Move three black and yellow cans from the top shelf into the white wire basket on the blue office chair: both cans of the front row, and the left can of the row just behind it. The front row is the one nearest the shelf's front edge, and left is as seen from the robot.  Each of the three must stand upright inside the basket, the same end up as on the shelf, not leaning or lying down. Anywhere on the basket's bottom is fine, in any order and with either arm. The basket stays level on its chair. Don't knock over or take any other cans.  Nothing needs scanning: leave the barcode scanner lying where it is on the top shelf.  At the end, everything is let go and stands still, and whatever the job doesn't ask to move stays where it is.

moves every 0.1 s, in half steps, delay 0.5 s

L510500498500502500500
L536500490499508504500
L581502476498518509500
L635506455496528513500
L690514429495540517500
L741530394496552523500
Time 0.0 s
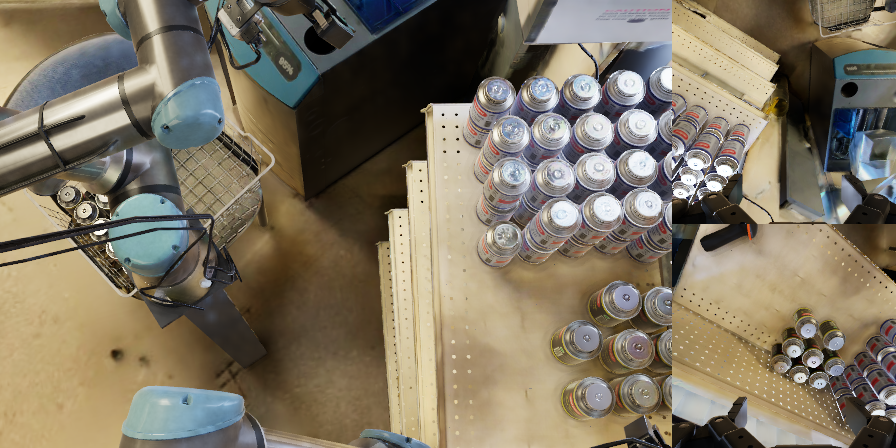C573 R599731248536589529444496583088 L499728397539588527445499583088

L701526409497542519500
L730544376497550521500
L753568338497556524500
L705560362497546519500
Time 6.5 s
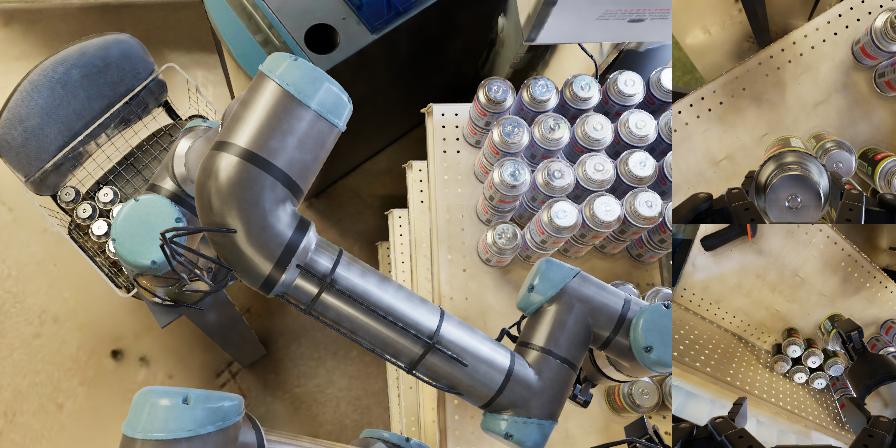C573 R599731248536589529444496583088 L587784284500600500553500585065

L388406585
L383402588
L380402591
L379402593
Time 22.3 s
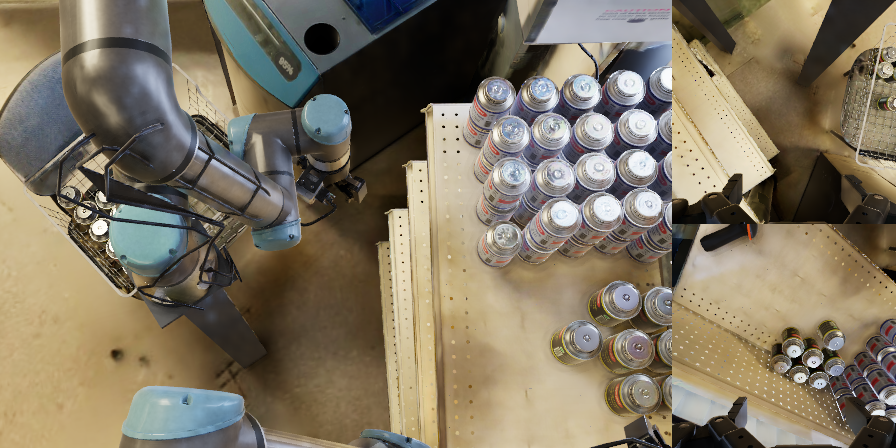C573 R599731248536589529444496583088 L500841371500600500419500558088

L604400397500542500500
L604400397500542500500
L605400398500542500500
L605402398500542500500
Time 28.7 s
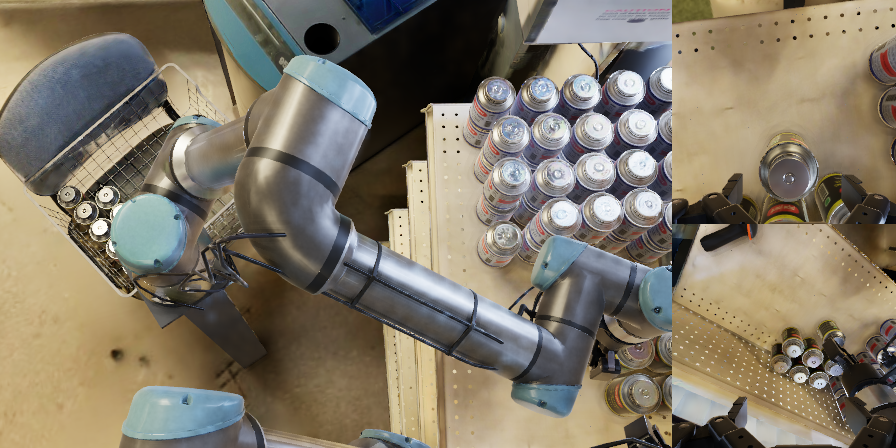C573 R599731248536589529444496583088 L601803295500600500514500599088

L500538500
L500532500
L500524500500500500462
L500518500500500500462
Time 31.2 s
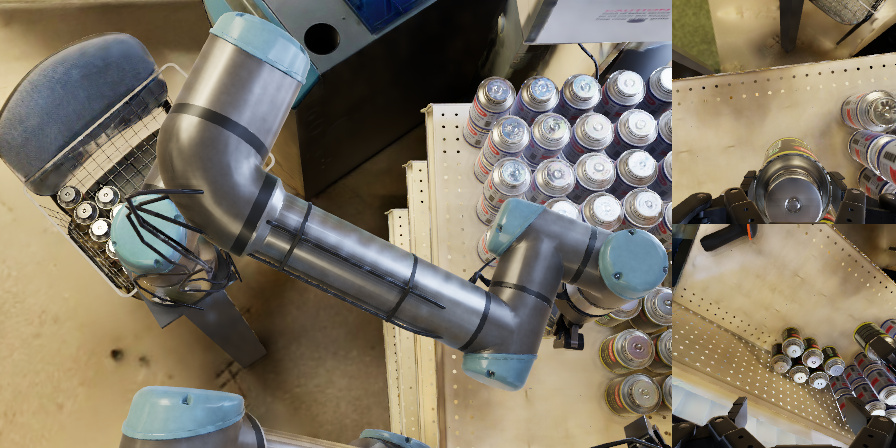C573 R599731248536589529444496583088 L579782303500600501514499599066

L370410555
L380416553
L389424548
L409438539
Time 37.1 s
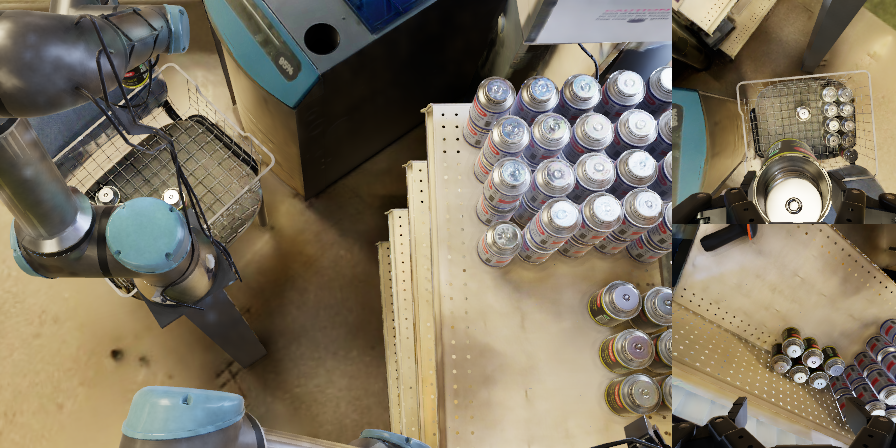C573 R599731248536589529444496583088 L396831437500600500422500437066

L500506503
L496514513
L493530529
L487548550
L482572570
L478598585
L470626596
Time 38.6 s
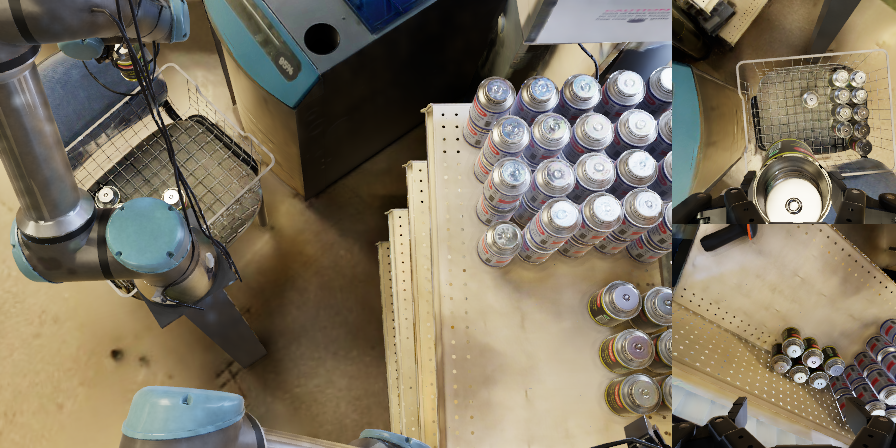C573 R599731248536589529444496583088 L390854454500600500423500436066

L462718501
L461736481
L464748459
L471698463
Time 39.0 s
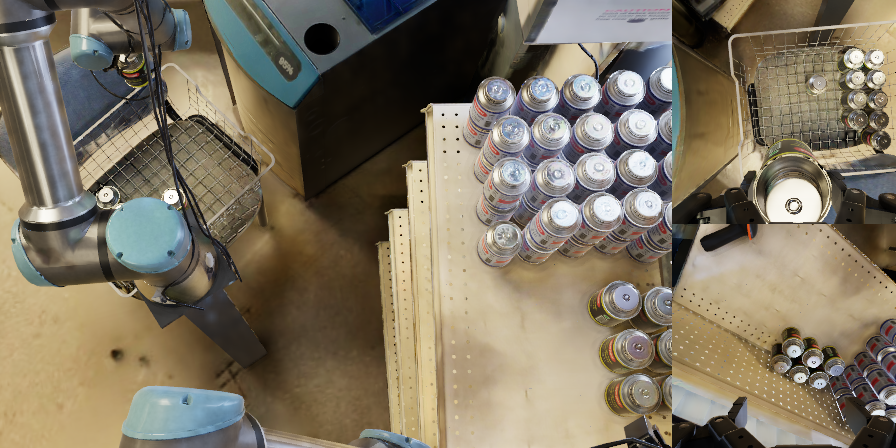C573 R599731248536589529444496583088 L384884463500600500423500436066

L471716442
L475724423
L475738402
L483688417
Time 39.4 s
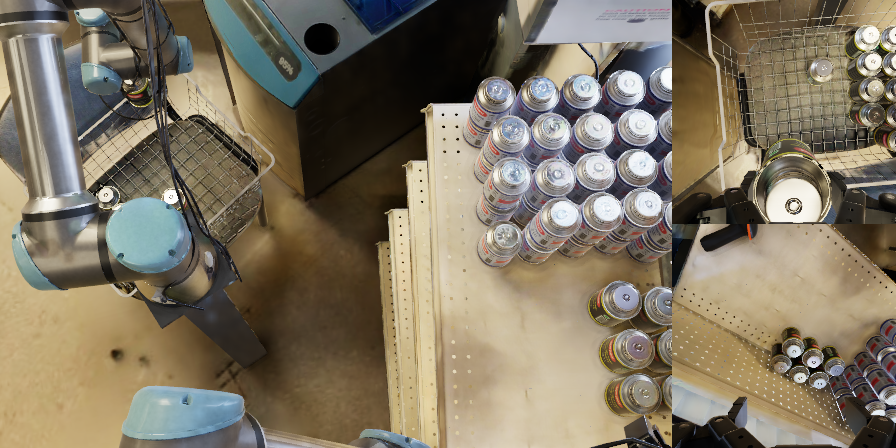C573 R599731248536589529444496583088 L379909463500600500423500436066

L485684406
L490674400
L493668391
L497654393
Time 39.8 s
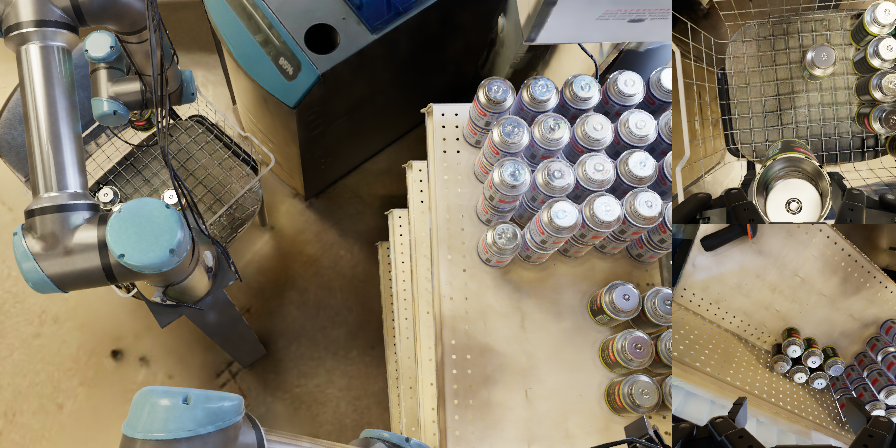C573 R599731248536589529444496583088 L375936456500600500423500436066

L498628404
L499594426
L500560452
L500536473
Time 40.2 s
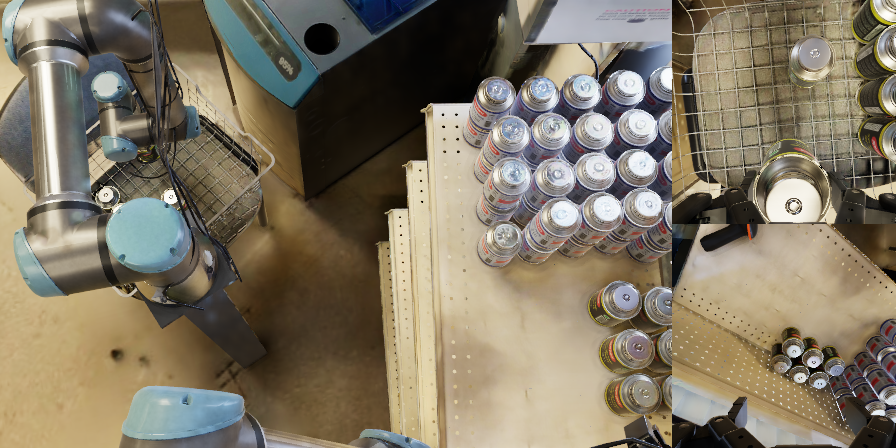C573 R599731248536589529444496583088 L373959445500600500423500436066

L501518487
L500510494
L500504497
hold
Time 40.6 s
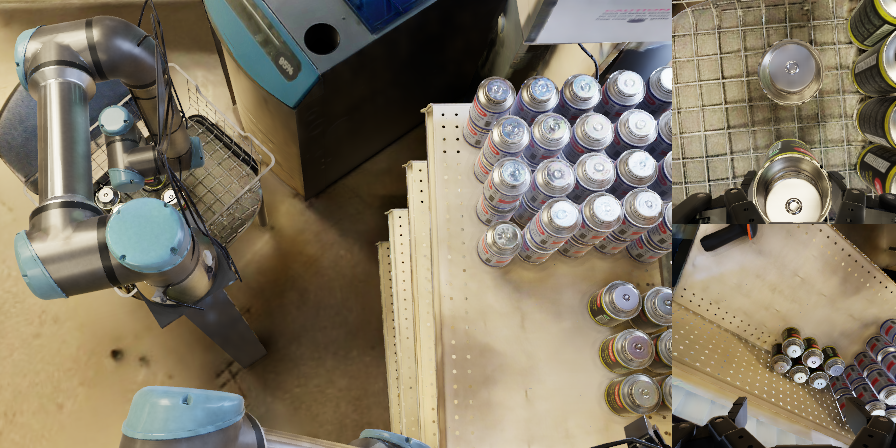C573 R599731248536589529444496583088 L373975434500600500423500436066

hold
hold
L500506500
L500510500
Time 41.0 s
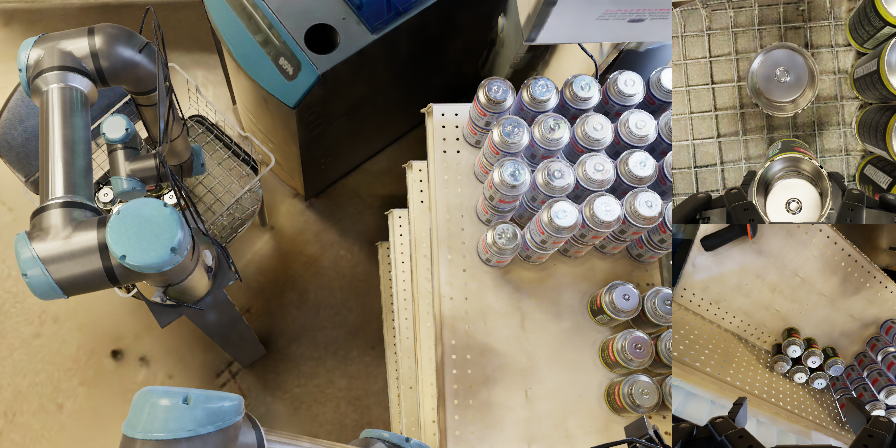C573 R599731248536589529444496583088 L373978431500600500423500436066

L500512500
L500514500
L500512500
L500508500
L500506500500500500522
L500506500500500500522
L500504500500500500522
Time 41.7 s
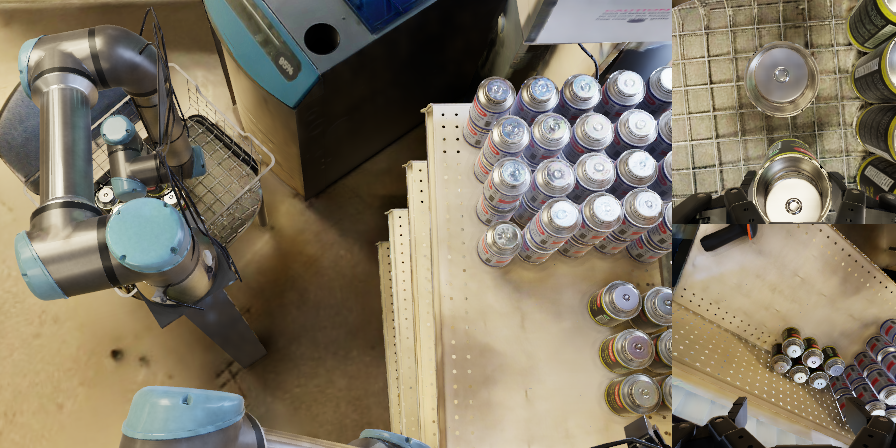C573 R599731248536589529444496583088 L373979431500600500423500436066

L500504500500500500522
L500482500499500501517
L500462500
L500420500
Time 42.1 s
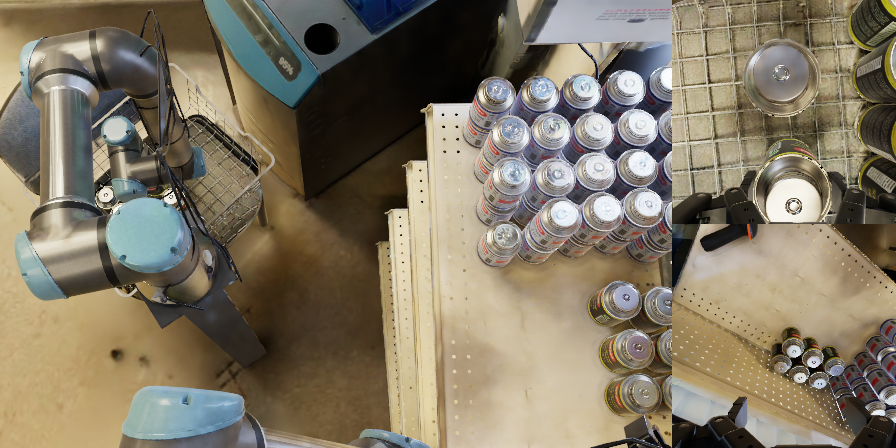C573 R599731248536589529444496583088 L373981431500600500423500436066

L502384504
L510358501
L520340499
L538336494501504501500
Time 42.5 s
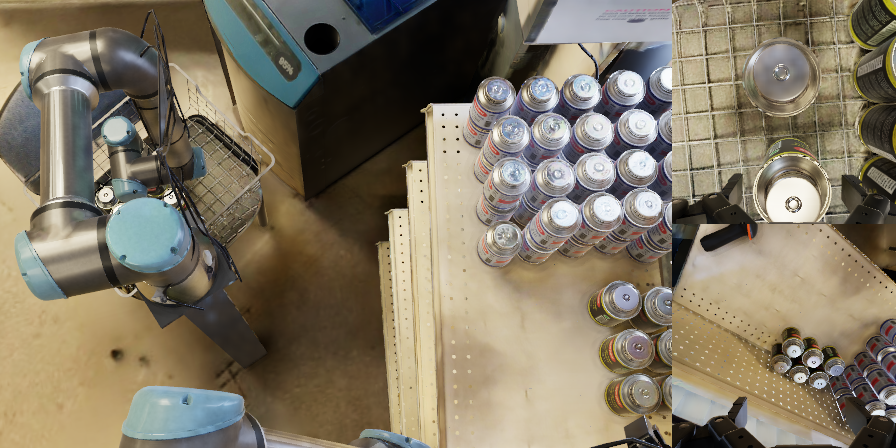C573 R599731248536589529444496583088 L373980430500600500423500436088

L552334490501508501500
L570342485500514500500
L587348481500522500500
L602360476500530500500
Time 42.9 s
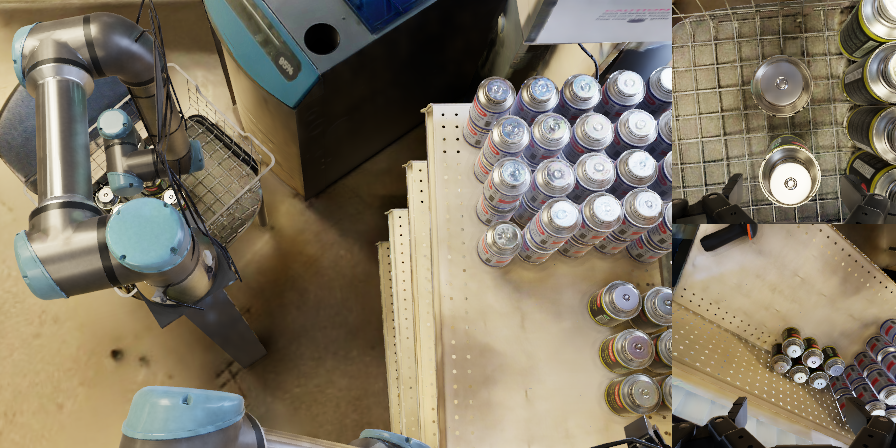C573 R599731248536589529444496583088 L373969431500600499423500436088

L615370474501538499500
L625378472501544499500
L632382470501546499500
L633384469500548500500
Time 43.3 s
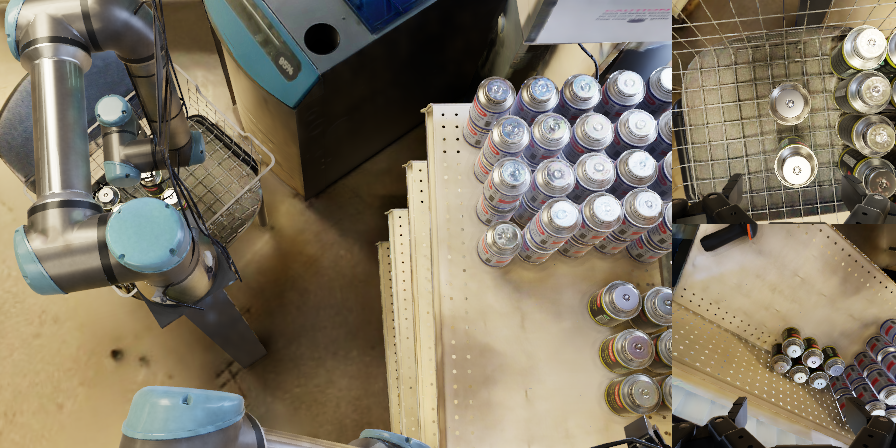C573 R599731248536589529444496583088 L379949430500600500421499439088

L636386469500550500500
L634386467500550500500
L634388467500550500500
L634388467500550500500
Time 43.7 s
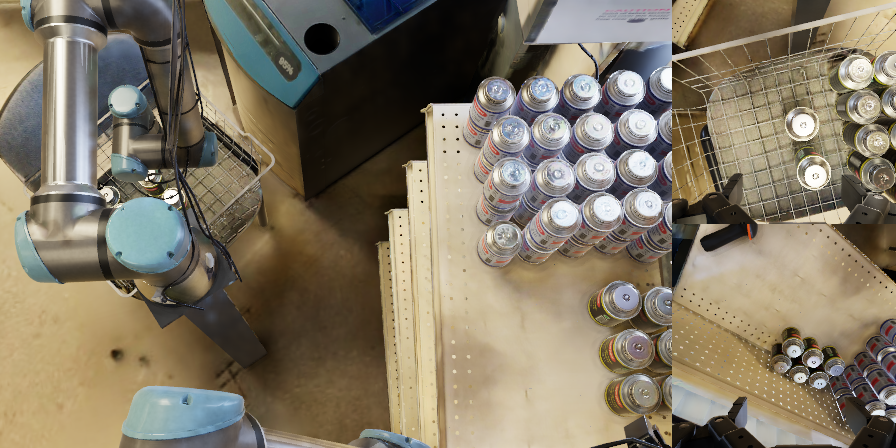C573 R599731248536589529444496583088 L392933426500600500413500451088

L634388465500550500500
L634388462500550500500
L632388460500550500500
L631388456500550500500
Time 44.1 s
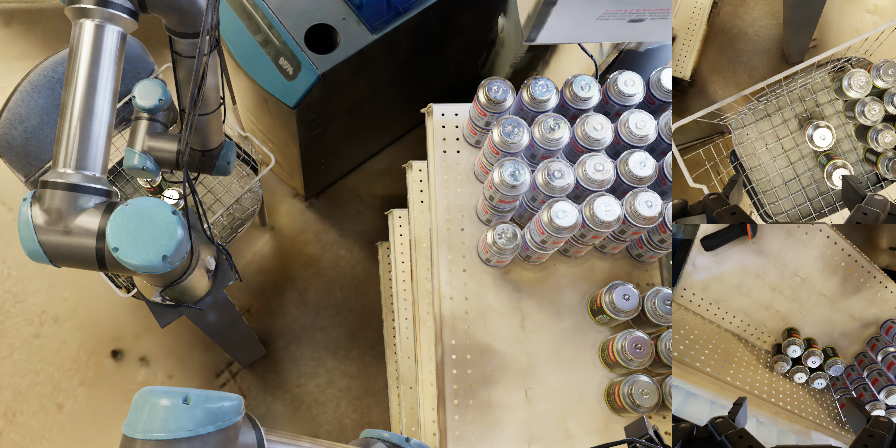C573 R599731248536589529444496583088 L411918422500600500404500472088

L631388453500550500500
L629388446500550500500
L629390444500550500500
L627390440500550500500
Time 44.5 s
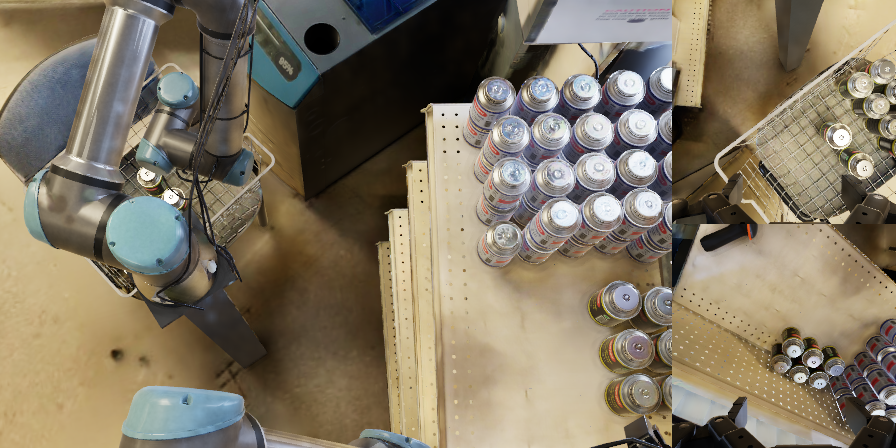C573 R599731248536589529444496583088 L425907419500600500401500490088

L625390435500550500500
L622392430500550500500
L619392427500550500500
L618392423500548500500
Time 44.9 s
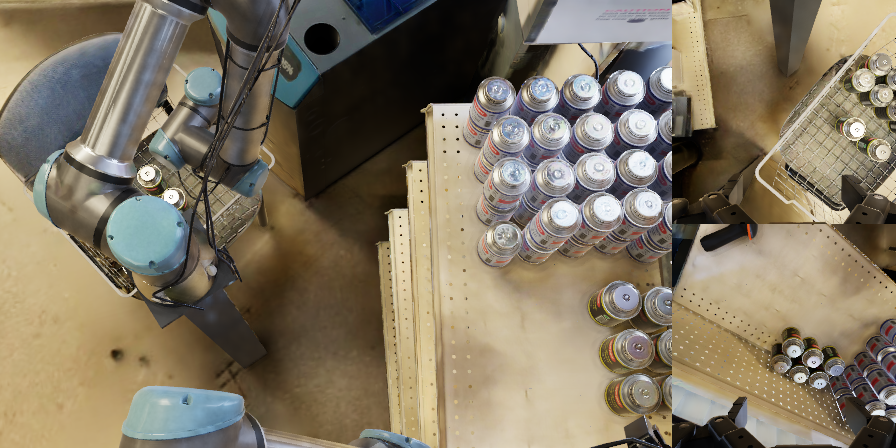C573 R599731248536589529444496583088 L443891413500600500401500514088

L616394419500548500500
L614394415500548500500
L611396409500550500500
L610396405500550500500
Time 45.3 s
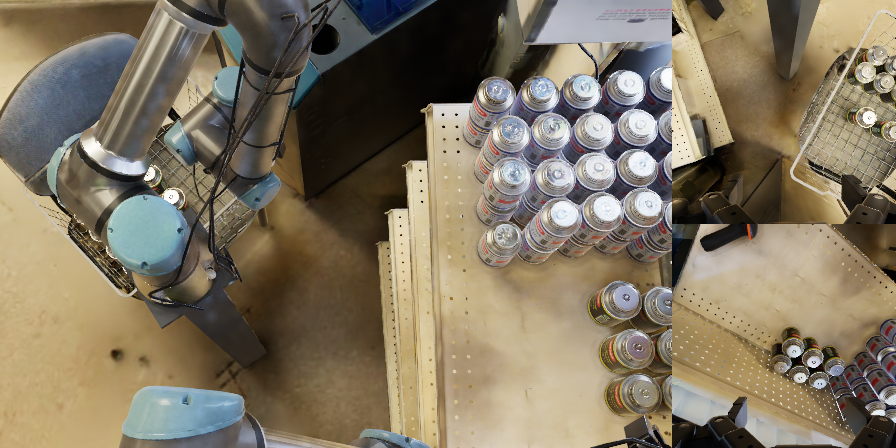C573 R599731248536589529444496583088 L456880406500600500405500532088

L607398402500550500500
L605398401500550500500
L604398400500550500500
L605398398500550500500
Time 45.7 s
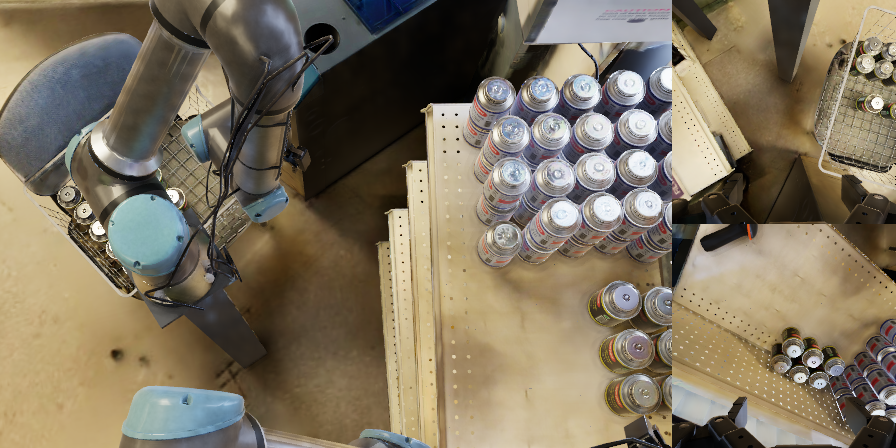C573 R599731248536589529444496583088 L472865396500600500415500552088

L607398400500550500500
L608398398500550500500
L608398398500550500500
L608398398500550500500
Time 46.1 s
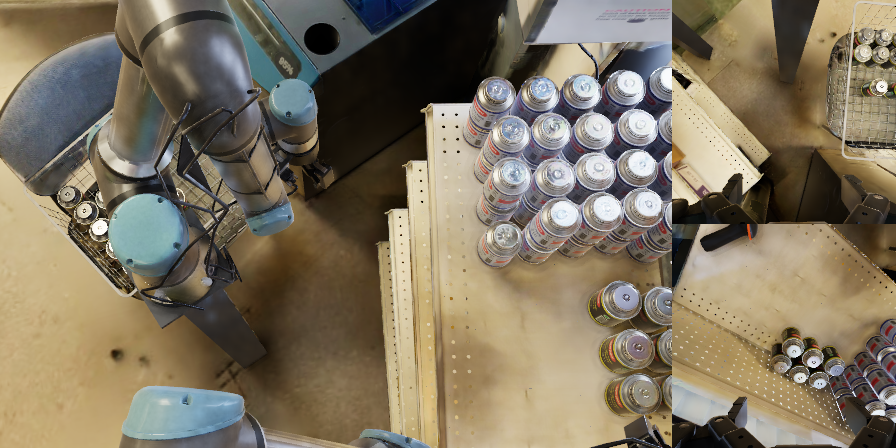C573 R599731248536589529444496583088 L485853384500600500428500569088

L608398398500550500500
L606398397501550499500
L606398397501550499500
L606400397501550499500
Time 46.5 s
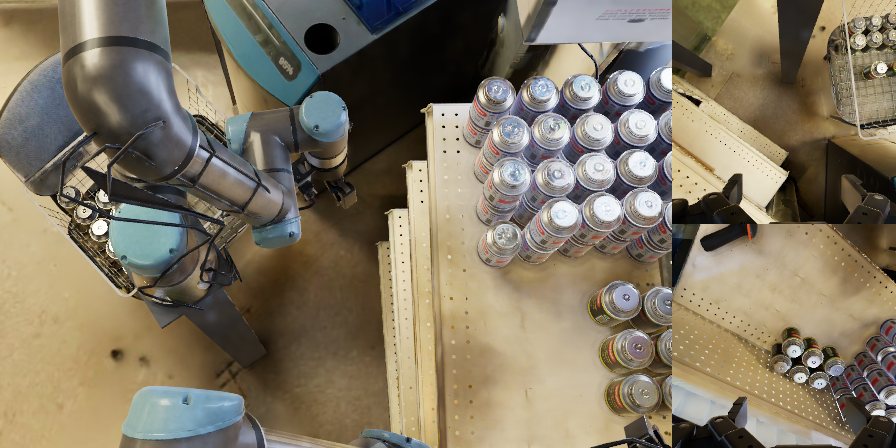C573 R599731248536589529444496583087 L498841372500600500444500583088

L606400397500550500500
L609400397500550500500
L609400397500550500500
L609400397500550500500
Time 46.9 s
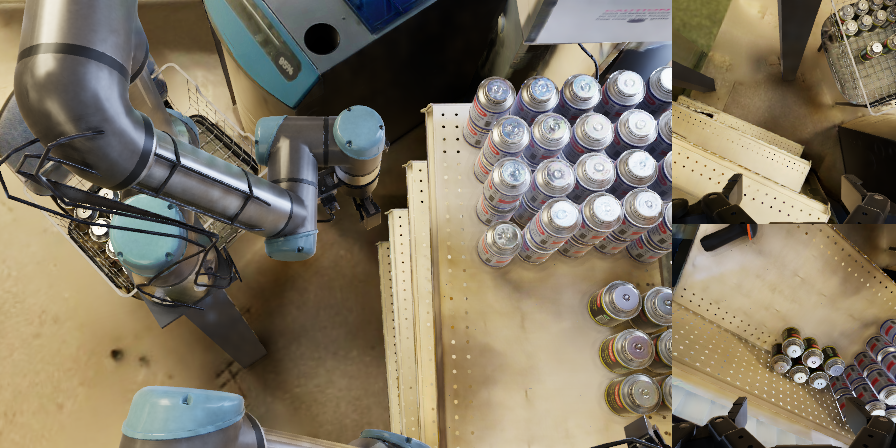C573 R599731248536589529444496583087 L511829360500600500462500592088

L608402395500548500500
L608404395500548500500
L608404395500550500500
L608404395500550500500
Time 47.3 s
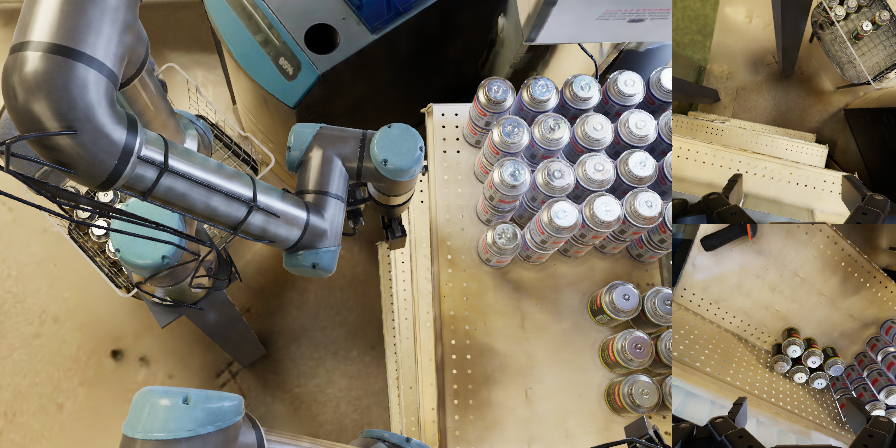C573 R599731248536589529444496583087 L523819350500600500479500598088

L608404395500550500500
L608404395500550500500
L608404395500550500500
L608402395500550500500
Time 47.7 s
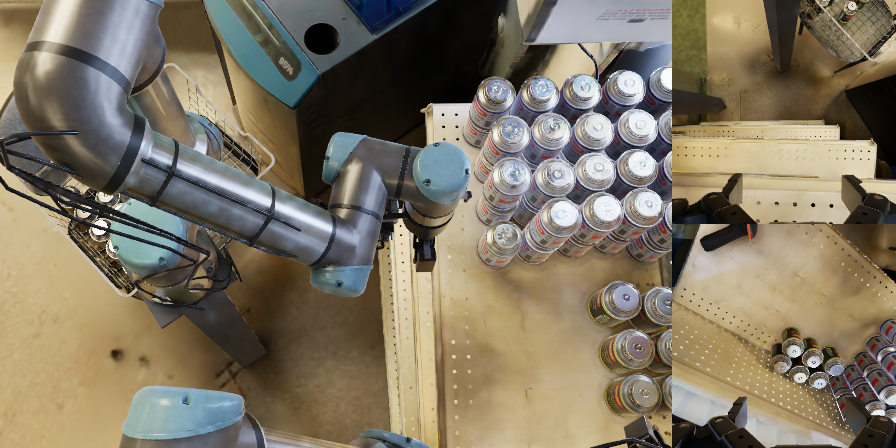C573 R599731248536589529444496583087 L536807337500600500500500600088

L606402397500550500500
L606404397500550500500
L606404397500550500500
L601410403500546500500
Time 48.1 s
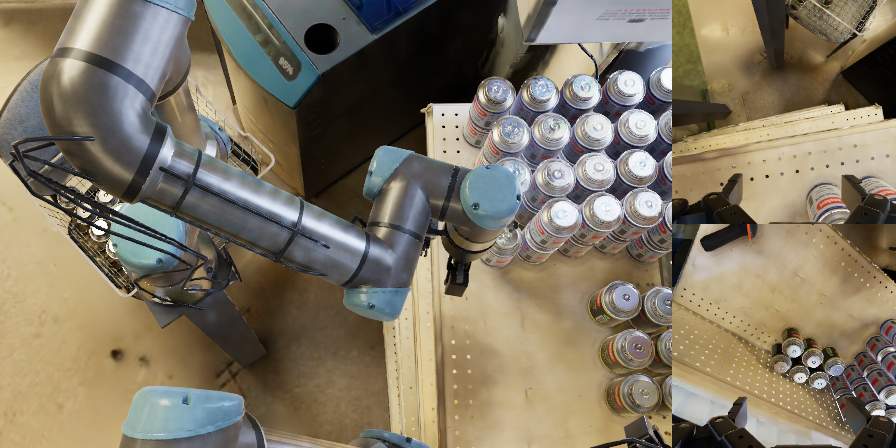C573 R599731248536589529444496583087 L549796325500600500521500598088

L594416407500542500500
L578430422500534500500
L563444439500528500500
L543462458500518500500
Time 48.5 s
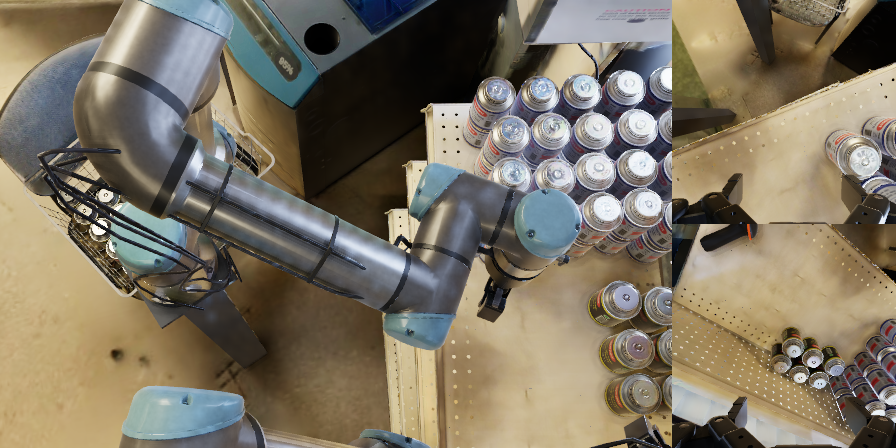C573 R599731248536589529444496583087 L562784312500600500541500591088

L526476475500512500500
L513486485500506500500
L505494491
L503496494
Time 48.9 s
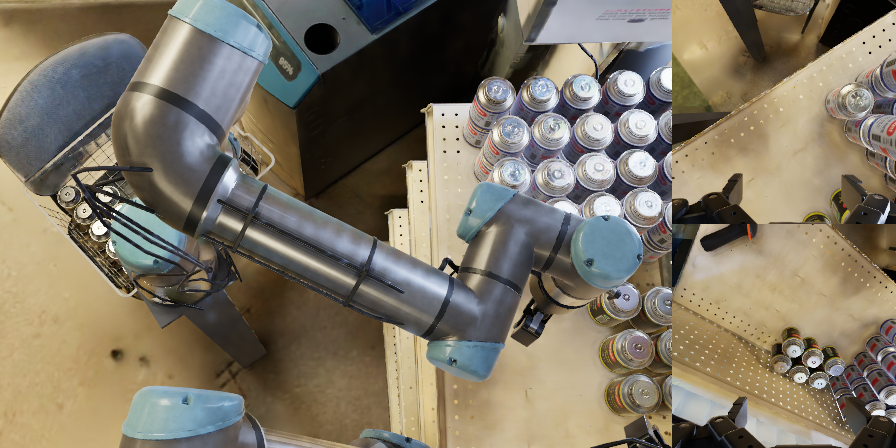C573 R599731248536589529444496583087 L574774301500600500556500583088

hold
hold
L520510502
L569540511
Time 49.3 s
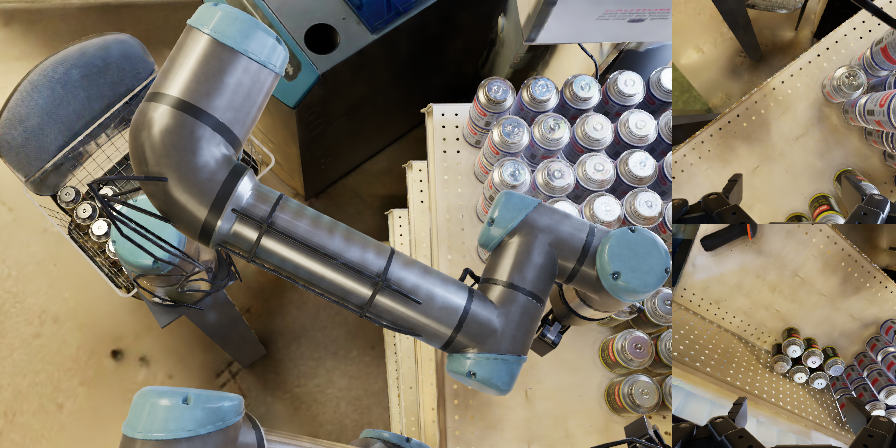C573 R599731248536589529444496583087 L578771298501600500561500579088

L633582528
L693632552
L667616548
L682646567
L672654574
L647642570
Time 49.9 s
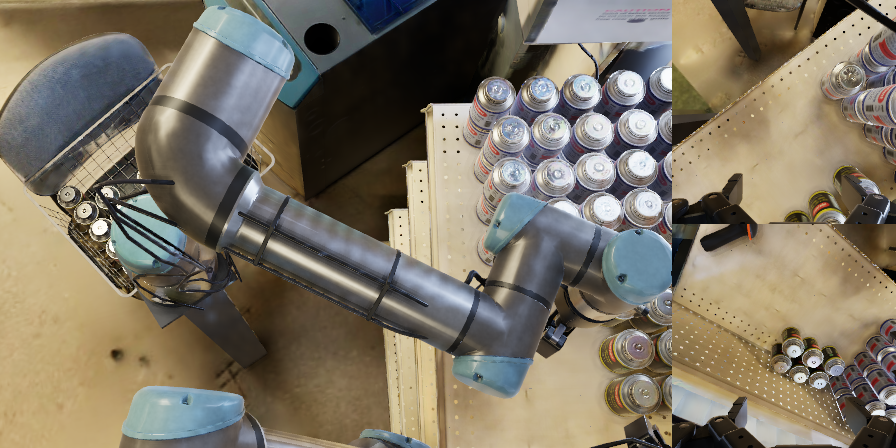C573 R599731248536589529444496583087 L581772298500600500561500579088

L605606554
L564568536
L534538519
L518518510
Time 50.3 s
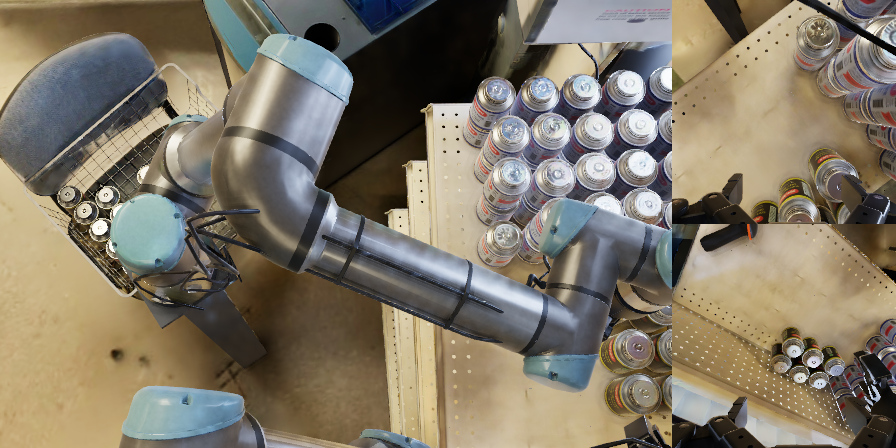C573 R599731248536589529444496583087 L605789304500600500561500579088

L507508504
hold
L497496497
L494494497
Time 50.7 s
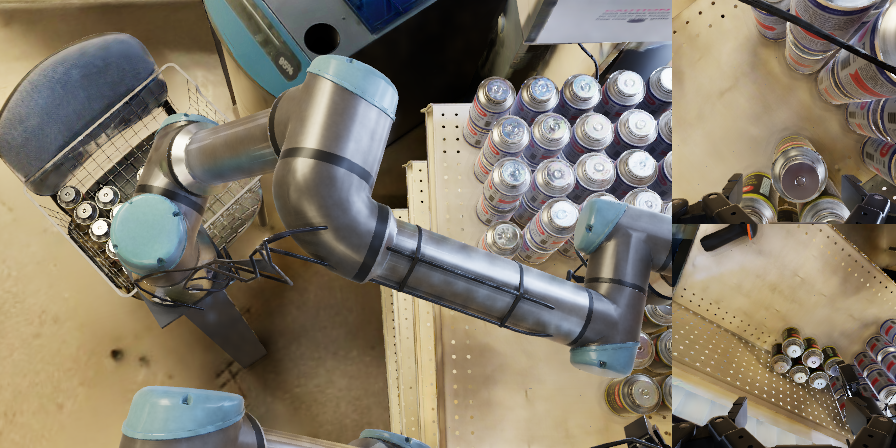C573 R599731248536589529444496583087 L617801310500600500561500579088

L494494497
L494494497
L494494497
L494494497
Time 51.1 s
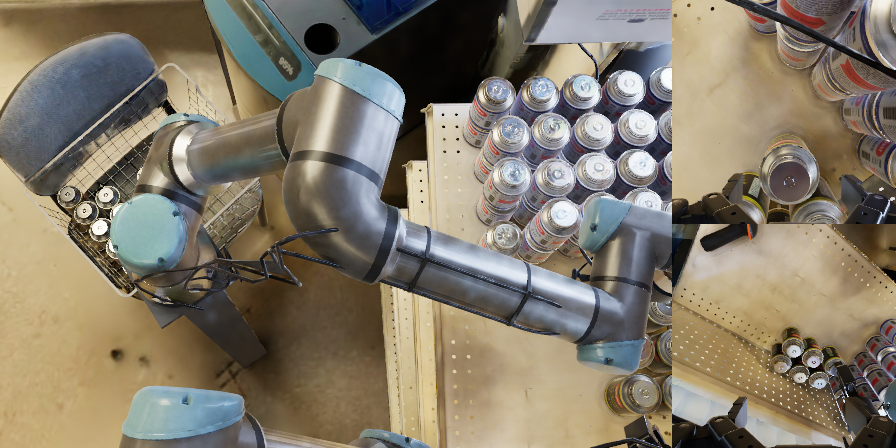C573 R599731248536589529444496583087 L619803312500600500561500579088

L494492497
L494492497
L497494497
L497496497
L499496499
L499496499
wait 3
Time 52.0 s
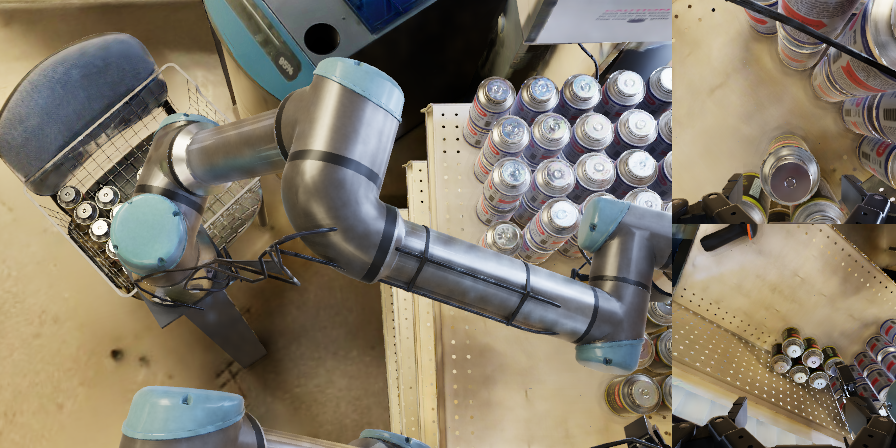C573 R599731248536589529444496583087 L618802311500600500561500579088

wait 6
L501514499
L504526498
L506536497
L506540497
L504546498
L503550500
L500552500
L500556500
L500548500
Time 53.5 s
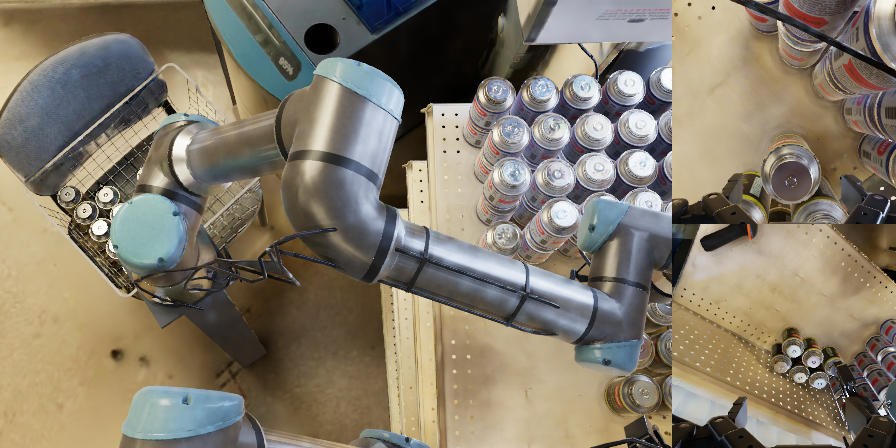C573 R599731248536589529444496583087 L619804311501600500561500579088

L500540500
L500530500500500503462
L499522501500500503462
L499516501500500503462
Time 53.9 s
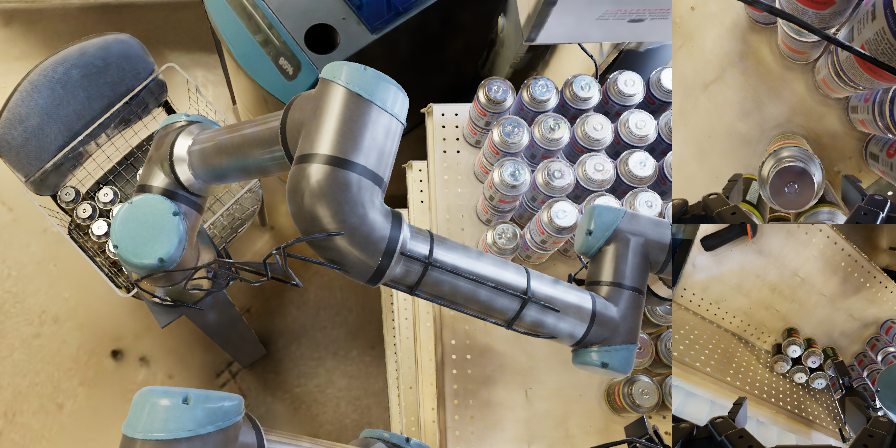C573 R599731248536589529444496583087 L619809311501600500561500579088

L499512501
L500508500500500500474
L500508500500500500484
L501488501500500500484
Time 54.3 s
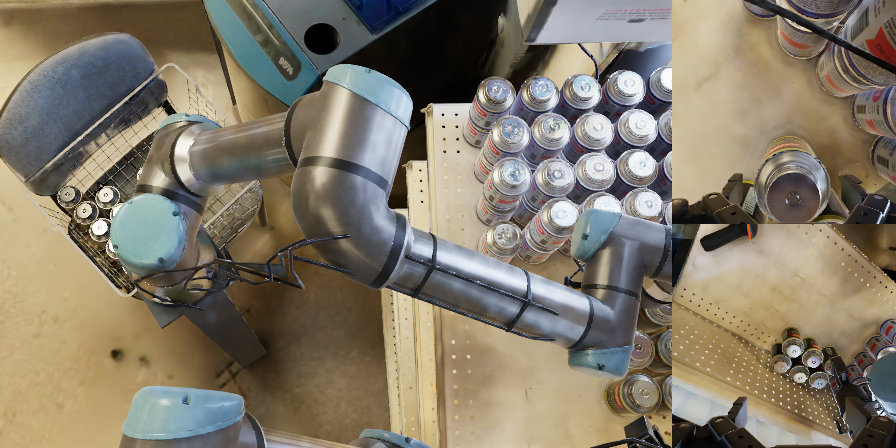C573 R599731248536589529444496583087 L619813311500600500561500579088

L500470503500500500484
L496430502
L496390502
L469370502
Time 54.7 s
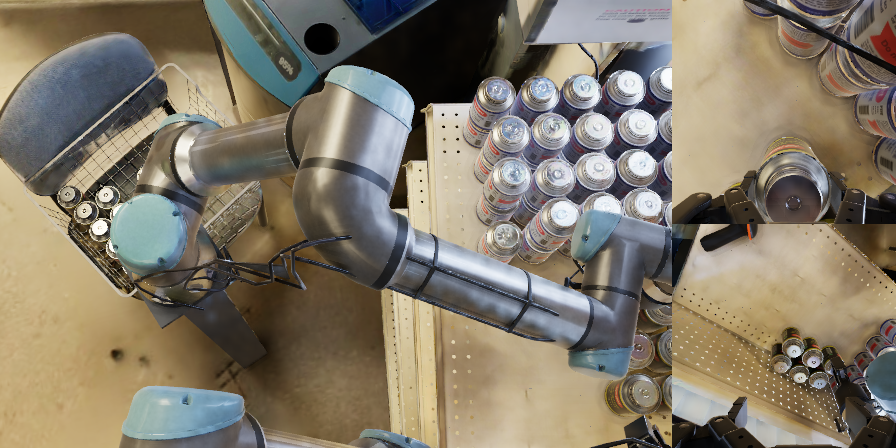C573 R599731248536589529444496583087 L619814311500600500561500579066

L442364502
L408372501
L383384502
L366394503
L357400503
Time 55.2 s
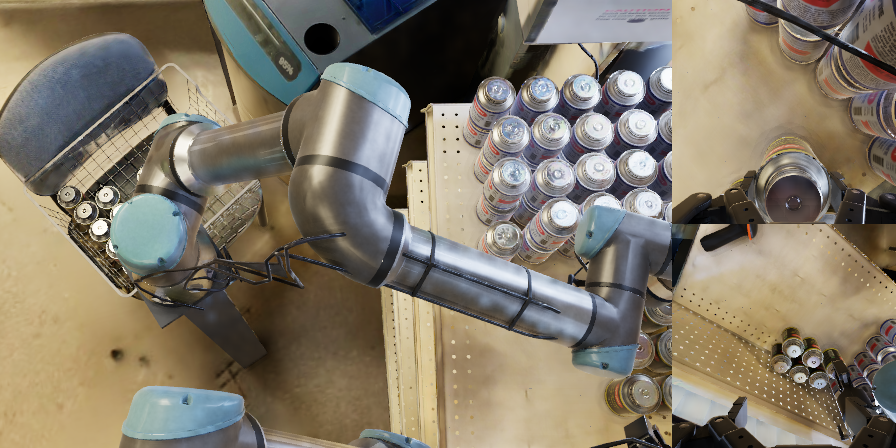C573 R599731248536589529444496583087 L618807311500600500561500579066

L354402503
L353404502
L351406504
L350406502
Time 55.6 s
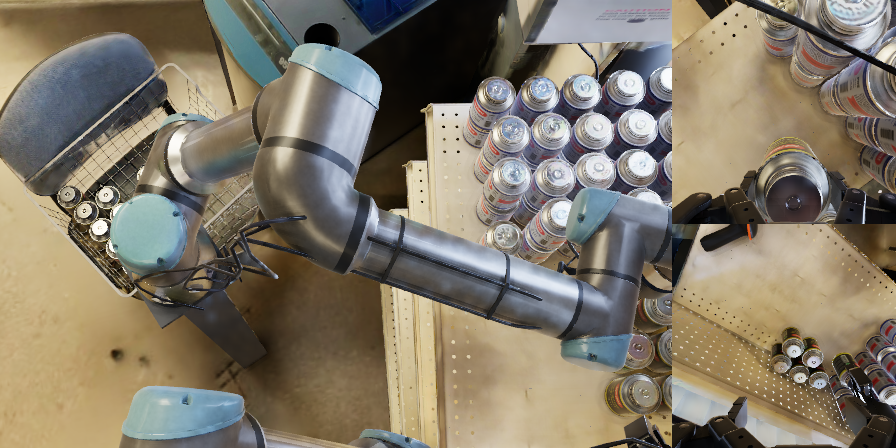C573 R599731248536589529444496583087 L607790311500600500561500579066

L350406502
L350406502
L351406504
L351406504
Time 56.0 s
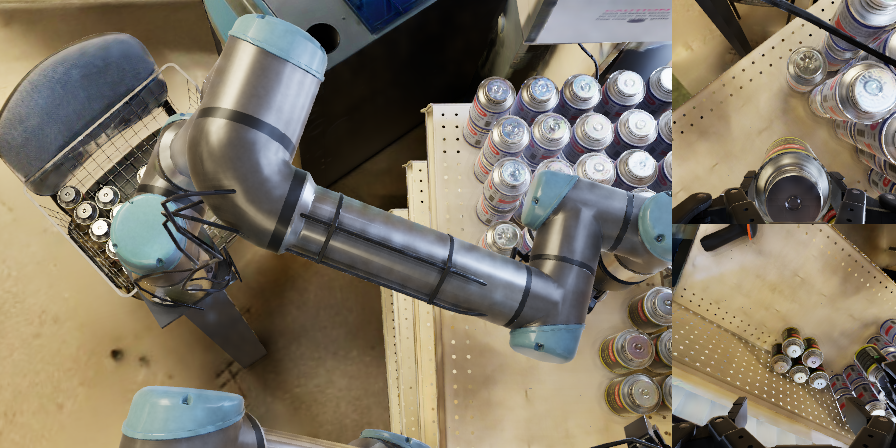C573 R599731248536589529444496583087 L592779311500600500561500579066

L351408504
L351408504
L351408504
L351408504
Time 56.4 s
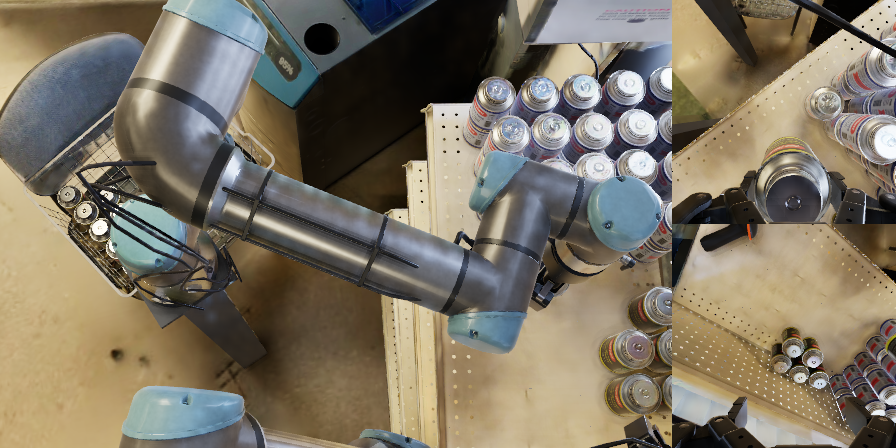C573 R599731248536589529444496583087 L574767311500600500561500579066

L363414503
L371420503
L395434503
L415446502
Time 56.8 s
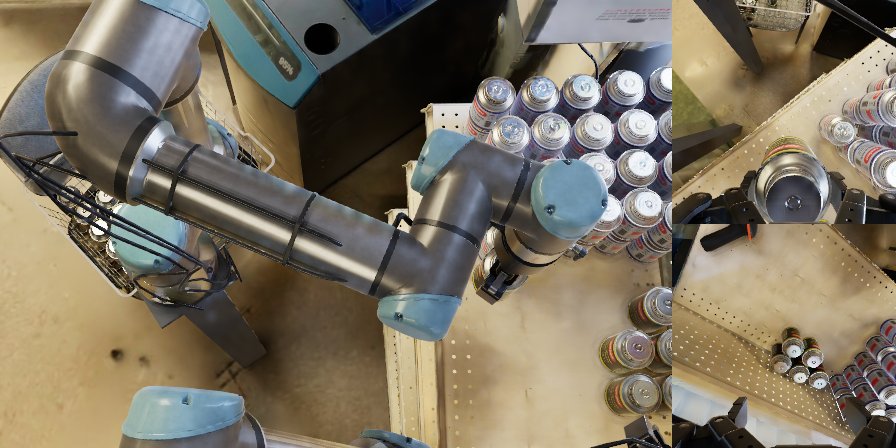C573 R599731248536589529444496583087 L556756311500600500561500579066

L442464502
L465480500
L480490501
L492496500
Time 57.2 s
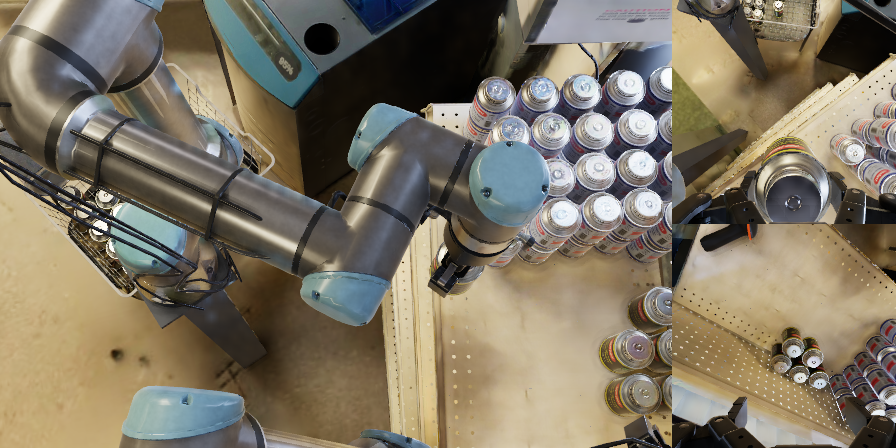C573 R599731248536589529444496583087 L539745312500600500561500579066

L496500502
hold
hold
hold
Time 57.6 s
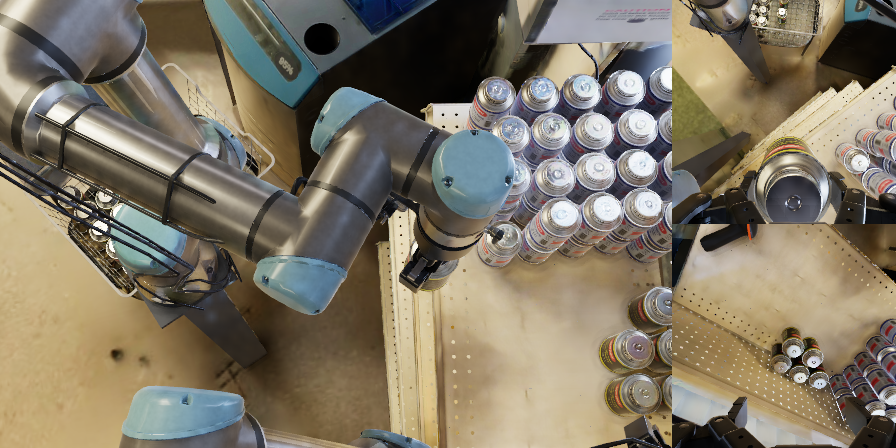C573 R599731248536589529444496583087 L531740312500600500561500579066

L503504503
L511510515500494500490
L522522533500486500490
L536536556500476500490
L547554585500464500490
L557570616500454500490
L562586647500442500490
L562602679500434500490
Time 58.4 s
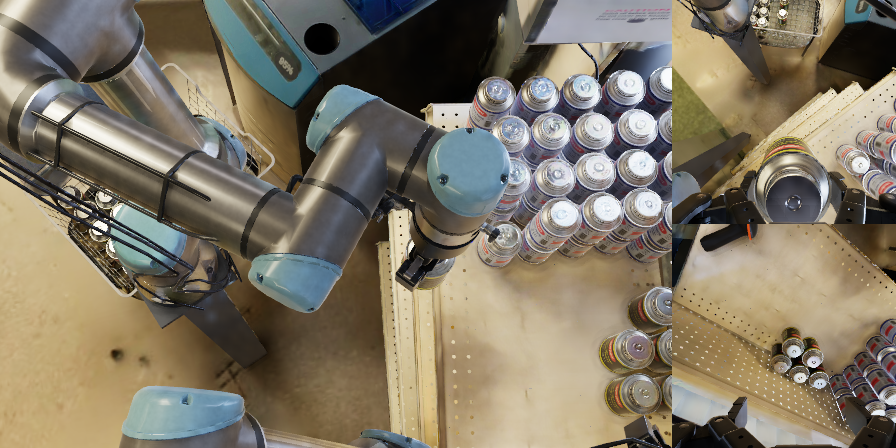C573 R599731248536589529444496583087 L530739313500600500561500579066

L554616712500424500490
L539594672500440500490
L525604697500434500490
L506616723500426500490
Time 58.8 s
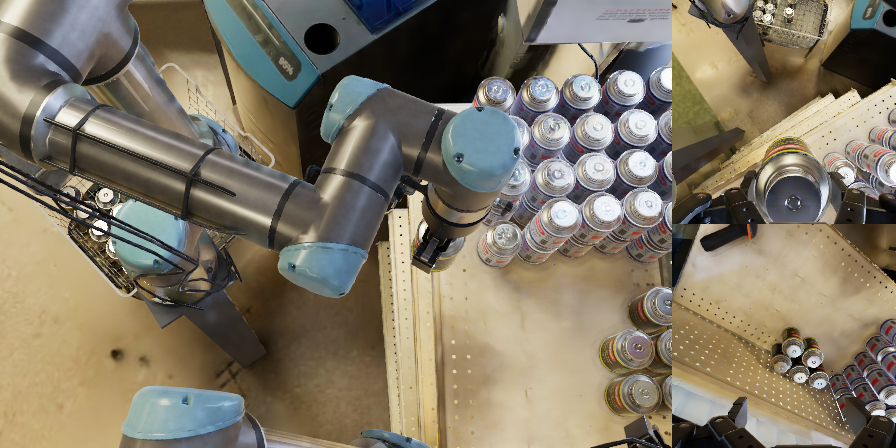C573 R599731248536589529444496583087 L537746324500600500547500588066

L500594683500440500490
L480612716500430500490
L452626745500422500490
L455604699500436500490
